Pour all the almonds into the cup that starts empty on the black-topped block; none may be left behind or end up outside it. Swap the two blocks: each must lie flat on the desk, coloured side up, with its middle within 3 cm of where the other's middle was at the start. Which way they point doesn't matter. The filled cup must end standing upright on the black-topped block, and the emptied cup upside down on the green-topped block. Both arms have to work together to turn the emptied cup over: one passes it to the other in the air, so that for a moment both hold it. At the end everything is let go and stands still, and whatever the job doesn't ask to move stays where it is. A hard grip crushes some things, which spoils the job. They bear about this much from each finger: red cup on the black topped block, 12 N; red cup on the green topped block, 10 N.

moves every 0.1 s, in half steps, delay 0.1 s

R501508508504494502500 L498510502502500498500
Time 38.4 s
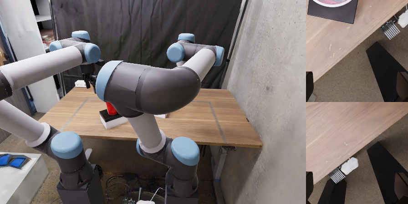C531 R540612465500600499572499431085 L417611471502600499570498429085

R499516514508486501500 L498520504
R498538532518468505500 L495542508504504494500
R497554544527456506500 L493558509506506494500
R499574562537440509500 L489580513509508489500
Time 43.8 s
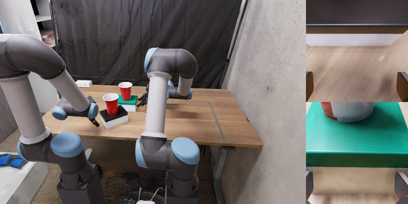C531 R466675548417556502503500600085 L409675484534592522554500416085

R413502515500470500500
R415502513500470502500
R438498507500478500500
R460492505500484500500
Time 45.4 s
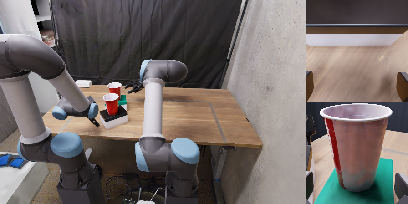C531 R448649551410522462461501592085 L409675484534592522554500416085

R498498502
hold
hold
hold
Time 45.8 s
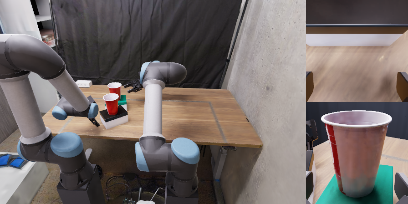C531 R448648551410521461460500592085 L409675484534592522554500416085

hold
hold
R490508497
R479514494
R459532485
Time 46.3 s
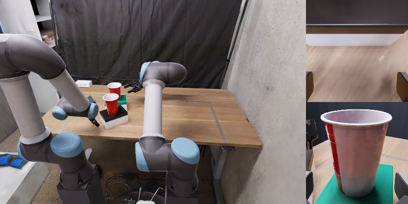C531 R447649551410521461460500592085 L409675484534592522554500416085

R444542478
R438540475
R442528476
R446518478
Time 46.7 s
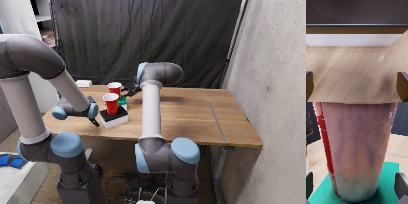C531 R436657547410521461460501592085 L409675484534592522554500416085

R446512478
R456504481
R465500485
R475498490
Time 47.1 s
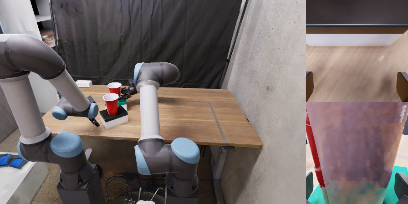C531 R429660544410521461460501592085 L409675484534592522554500416085

R479496492
R490492497
R496492498
R500492500
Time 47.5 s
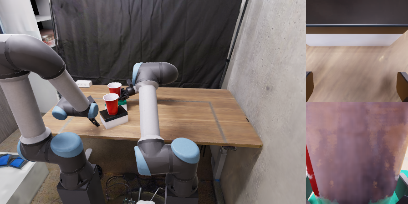C531 R426661542410521461460501592085 L409675484534592522554500416085

R500492500
R500490502
R500490502
R500492500
R500496500
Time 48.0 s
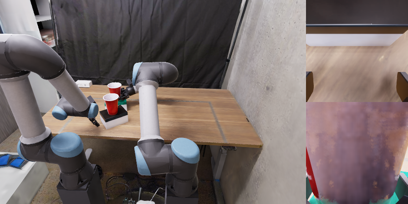C531 R426660542410521461460501592085 L409675484534592522554500416085

hold
hold
hold
R500500500500502500483 L509504509502498498500
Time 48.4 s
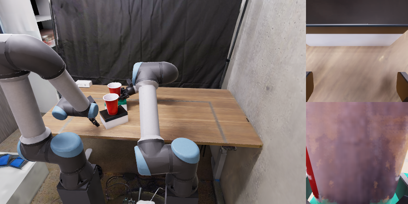C531 R426660542410521461460500592085 L409675484534592522554500416085

R500500500500502500483 L515506519
R500500500500500500485 L526510530
L533510534500500498500
L537508533500504498500
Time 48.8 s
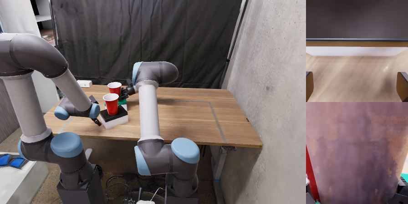C531 R426659542410521461460500592068 L412675487535591523555500417085

L536504529502506498500
R500488500 L543502537502516498500
R500476500 L552502546502522498500
R500440500 L564502553500528498500
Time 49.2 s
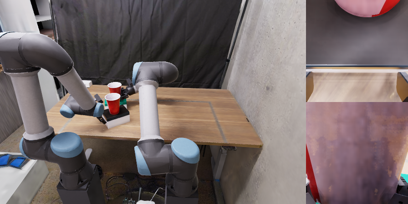C531 R426658542410521461460501592068 L420676495538590521548500412085

R500414500 L570502551500530498500
R502388504 L578504544500522496500
R506382506502502502500 L581504538502514496500
R525392514508502503500 L585504532502506496500
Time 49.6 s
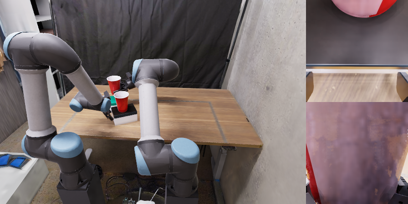C531 R426641543410521461461501592068 L433676504542589516535500407085

R544406521514502505500 L585502532
R563436531520502504500 L585502530500500496500
R573456535520504504500 L587504529
R579478538523506506500 L587504529500500496500
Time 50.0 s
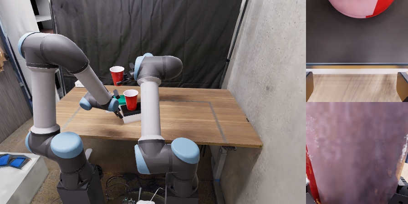C531 R434629546409522464462492592068 L447676509544588516534500406085

R581486538523506506500 L587504529502500496500
R581492540525504506500 L585504530
R583492538524504504500 L585504530502500496500
R583494540525504506500 L585504532
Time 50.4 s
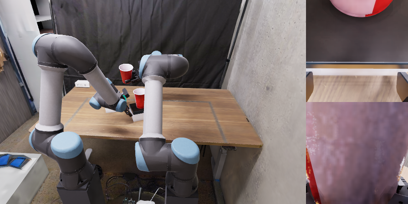C531 R448627554407523471466478591068 L462676515547587517535500406085

R583498538523504506500 L585504530
R581498540523504506500 L587504529500500498500
R581500540523504506500 L585504530502500496500
R583500540523504506500 L574506526
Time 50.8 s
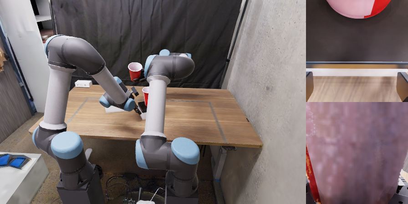C531 R463626561406523477469463588068 L478675520548586518534500406085

R583502540523504506500 L564506521
R583502538523504506500 L527492506
R581504540523506506500 L496480496
R581504540523504506500 L471446488
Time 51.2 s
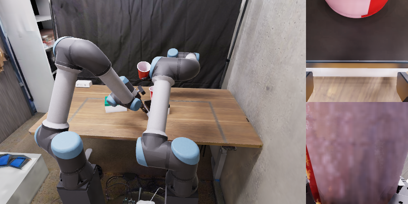C531 R478626568404522483473449582068 L487674524549585518534500406085

R581504540521504506500 L471422488
R564504529516502505500 L475400488
R546504521512504503500 L481400491
R521504510 L488422495
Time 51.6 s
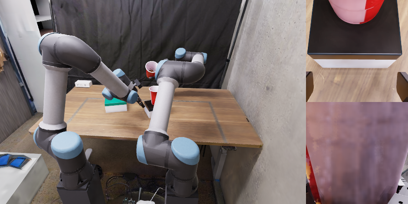C531 R491625574403521488477439576068 L482660522549585518534500406085

R510504505 L492446497
R502504500 L498478498
R502504500 L500490500
hold
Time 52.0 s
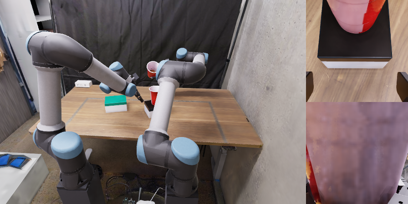C531 R493626575403521489478437575068 L480651521549585518534500406085

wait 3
R499504492506498502500 L491502509496494498500
R499504486514496501500 L481504515492488499500
R496504470530492504500 L457506539480472502500
R493500458544488505500 L440508557470462502500
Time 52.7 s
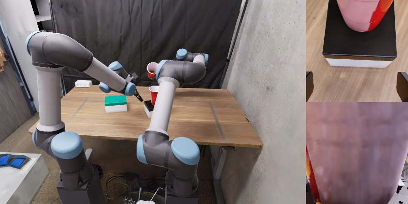C531 R493627573403521489478433571068 L478651523549586518539497408085

R492494452553486506500 L416512581460446503500
R495488456555488506500 L403514590454440504500
R497480464551490506500 L395516596452434506500
R498476470551490506500 L395516596450434506500
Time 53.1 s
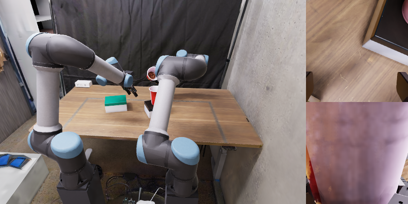C531 R492627565403520488476414545068 L463652538542590511567477429085

R498474474544490505500 L397516594452432506500
R498474476542490505500 L395516594450434504500
R498474478539492505500 L397516594452434504500
R498474480539492505500 L397516594450434504500
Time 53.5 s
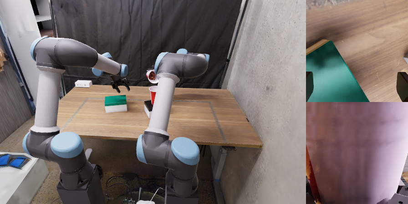C531 R491624561403520487477404517068 L444654555537593499589464473085

R499478482532494504500 L412526581458442505500
R499480484528494502500 L425538566464452505500
R499482484524496502500 L455566540478472502500
R499484486524496502500 L473586520486482501500
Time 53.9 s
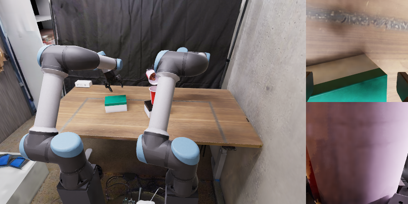C531 R491621558403521487480402497068 L429659569537592488593465514085

R499484486522496502500 L492592501494494500500
R499484488522496502500 L497582492
R499484486522496502500 L502560478
R499484488520496502500 L506542469
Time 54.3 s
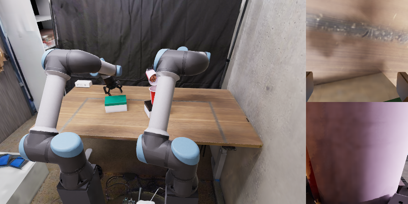C531 R491619556403521488481403483068 L427673570537592487592466520085

R499484488518496503500 L507524461
R499484488518496503500 L509514459
R499484488518496503500 L513506455500504500500
R499484488518496501500 L516502451500508500500
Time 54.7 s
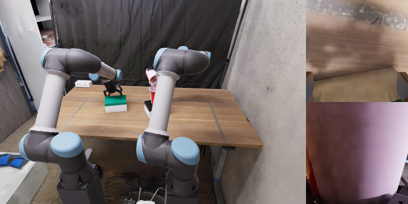C531 R491618554403520487484405472068 L428677564537592486592466520085

R501486488518496501500 L521500432500514500500
R501484486520496502500 L524500416500518500500
R501484486520496502500 L525500402500518500500
R499484484520496502500 L522498400500518500500
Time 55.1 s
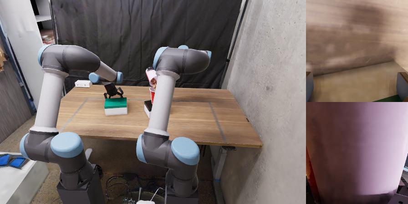C531 R491616552403520487486409461068 L431677551536592483593466512085

R501484484520496502500 L516498396500512500500
R501484484520496502500 L510498397502506500500
R503484482520496502500 L506500399
R501484482520496502500 L506500401
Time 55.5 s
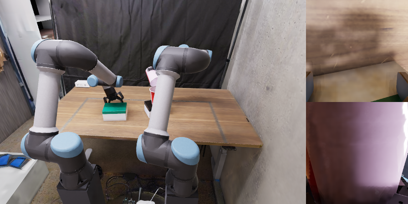C531 R491615549403520487489414450068 L434677533535592481594465506085

R502484480522496502500 L504500425
R504482478524496502500 L504500448
R506482473526494502500 L502500478
R506484473526494502500 L503500490
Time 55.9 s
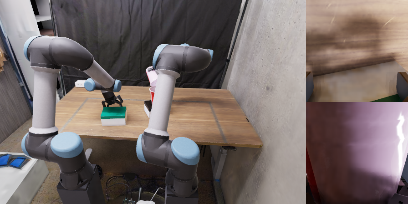C531 R492613546403520488492422438068 L434677520535592481594466505085

R506486473526494502500
R506486473526496504500
R508484473526494504500
R508484473526494504500
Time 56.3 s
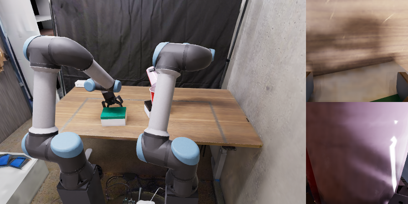C531 R493611541403520488495433426068 L435677520535592481594466505085

R508486475524494502500
R506488479522496502500
R503492488512498501500
R500494494
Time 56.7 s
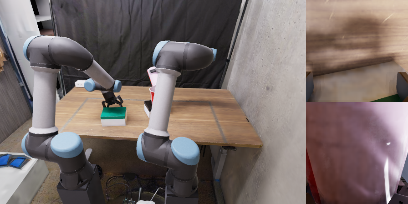C531 R495609538403520487499444417068 L435677520535592481594466505085

R498494496
R500494496
R500494498
hold
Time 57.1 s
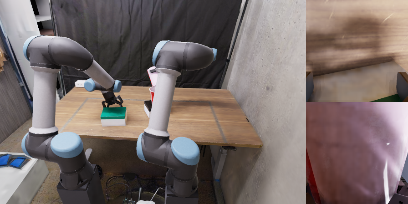C531 R495609537403520487499445416068 L435677520535592481594466505085

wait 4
R496494498 L498488502
R492488497 L498474506
R487482493498496502500 L499440514
R485480491498494502500 L498414524
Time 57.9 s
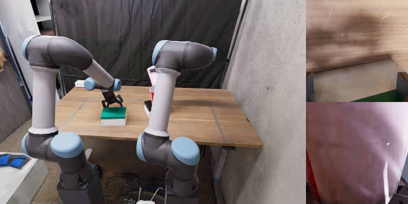C531 R494607536403520487500445417068 L435673520535592481594466506085

R479474488496492504500 L504380524513502491500
R473470484496492504500 L512366521525502482500
R462472479494490506500 L523364506543502465500
R456482475494488506500 L530372498555500456500
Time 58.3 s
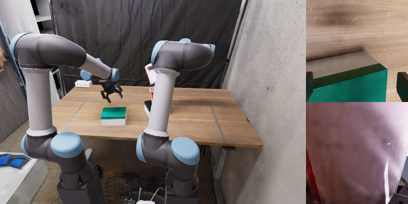C531 R489601533403517482506443418068 L437650524544589493590456499085

R450490472493486509500 L533376487564500449500
R448496470493484509500 L535374487566500449500
R439500467491482511500 L531380488562502451500
R433504463491482511500 L529386488559502453500
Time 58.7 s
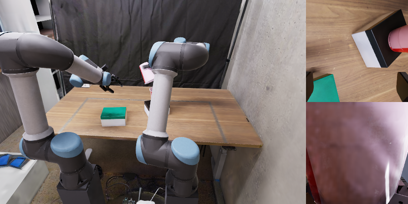C531 R481599528404512473515440421068 L443630522568570522574436479085

R431504461489482511500 L525396490553502458500
R435504463491482511500 L525402488549500460500
R443504466491482511500 L523410490545500462500
R450506470493484509500 L523414490545500464500
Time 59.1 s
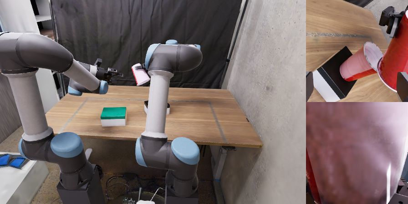C531 R469599521407503462527437427068 L448610519583538540554430454085

R460506477494488506500 L519426492540500469500
R467506483494490504500 L519434492536500471500
R477504490496492504500 L514454497525500480500
R481506491496494504500 L510470499517500487500
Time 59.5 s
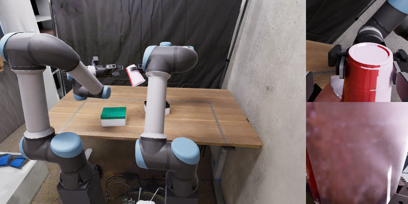C531 R462599517411498455535436432068 L452596517588510546541434437085

R490506497 L502490502506500496500
R494506498 L500498502
R498506502 L500502504
R498506502
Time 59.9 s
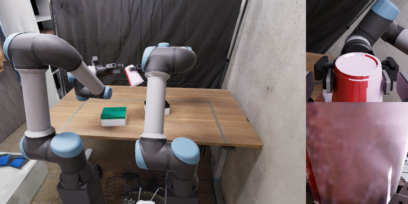C531 R460599516411496454537436433068 L453594517588504546538435434085

R498506502
R498506502
hold
hold
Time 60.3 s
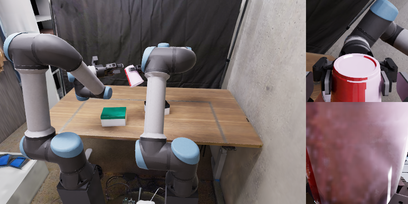C531 R460599516411496454538436433068 L453594517588504546538436434085

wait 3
L508500505
L519498511
L538498521
L548496528
L555498532
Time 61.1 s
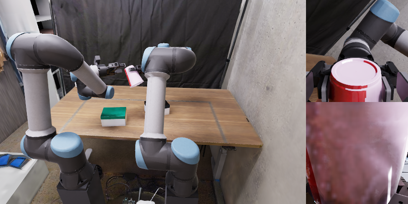C531 R460599516411496454538436433068 L458593521588504547538436434085

L552500528
L542502521
L533502515
L523502512
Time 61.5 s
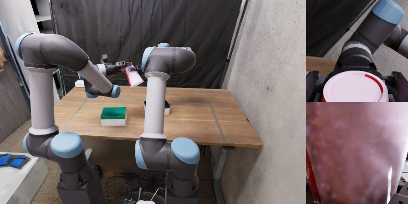C531 R460599516411496454538436433068 L465593525588504547538436434085

L521502510
L512500505
L506500502
hold
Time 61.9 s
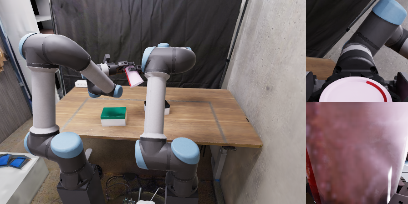C531 R460599516411496454538436433068 L468593526588504547538436434085

hold
L502500498500500498473
L500500498502500498473
L500500500500500500475
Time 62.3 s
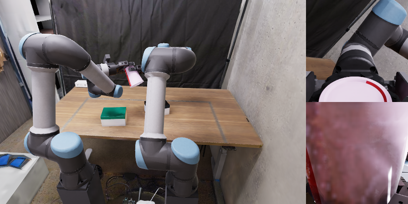C531 R460599516411496454538436433068 L469593526588504547538436434075

L500500500500500500490
hold
hold
hold
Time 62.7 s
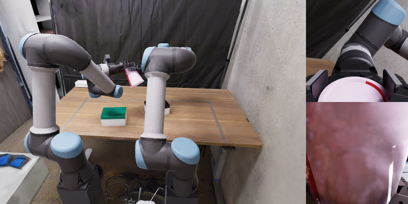C531 R460599516411496454538436433068 L469593526588503547538435434058

hold
R502500500500500500517
R502500500500500500517
R500500500500500500515
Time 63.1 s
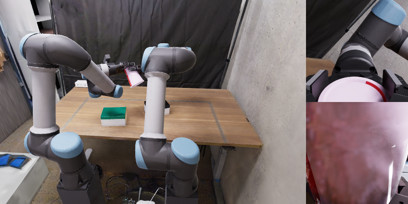C531 R460599516411496454538436433082 L469593526588503547538435434058

hold
R510500505 L487500493
R519500509 L475500488
R544500523 L450508472506502506500
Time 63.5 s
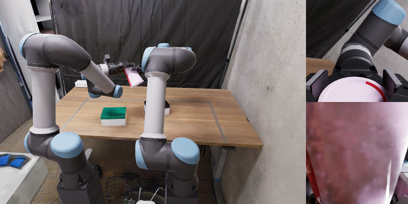C531 R461599516411496454538436433085 L468593526588503547538435434058

R561502531 L433516461511502511500
R584490544 L424546452528506526500
R590480547 L430570449539506537500
R588470545 L432590447552510546500
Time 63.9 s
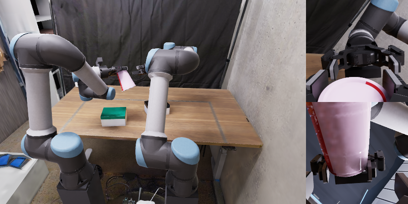C531 R472598522412496454538436433085 L456599519589508545542447426058

R579470540 L432594447552508548500
R556476528 L436592453549508542500
R538484519 L445588458543508539500
R517494509 L464582473528506526500
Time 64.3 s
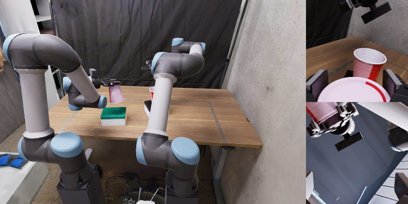C531 R485593529411496454538436433085 L444616510587519545548486413058

R508498503 L479580484515504517500
L492572495
L496562496
L498542498
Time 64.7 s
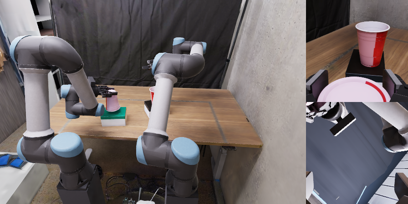C531 R486593530411496454538436433085 L441629507586523545546500411058

L500530498
L500520500
L500518500
L498512500
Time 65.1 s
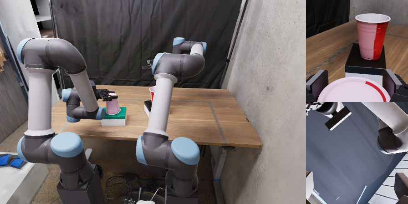C531 R486593530411496454538436433085 L441635507586523545546500411058

L498506500
hold
hold
hold
L500502500500500500527
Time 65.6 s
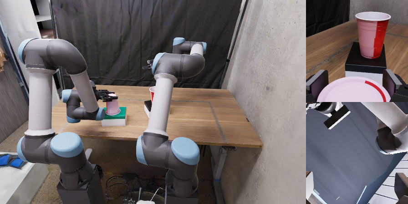C531 R487593530411496454538436433085 L440636507586523545546500411058

L500502500500500500527
L500500500500500500525
L500500500500500500513
L496488498
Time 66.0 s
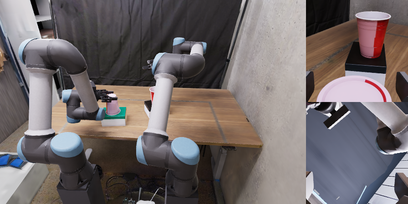C531 R487593530411496454538436433085 L440636507586523545546500411084

L490478495
L477448488
L466426481
L460408477
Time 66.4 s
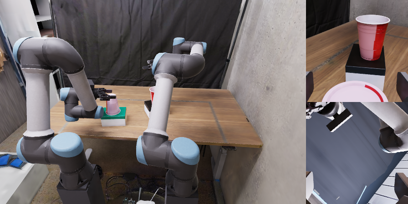C531 R487593530411496454538436433085 L438631506586523545546500411085

L460408477
L471430482
L479452488
L492478495
